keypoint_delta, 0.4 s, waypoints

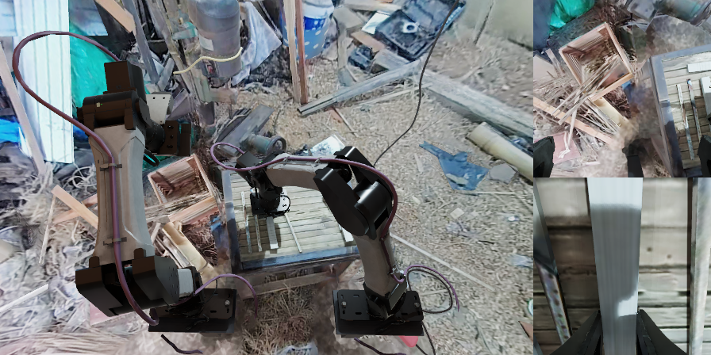R 1 849 401, -1 100 -1, 99 1 15, 20. L -227 554 434, 1 89 46, 100 0 -2, 90. Camera 869, -1 85 53, 100 1 0

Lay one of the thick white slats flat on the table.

R499499501513500504488500501 L500500500
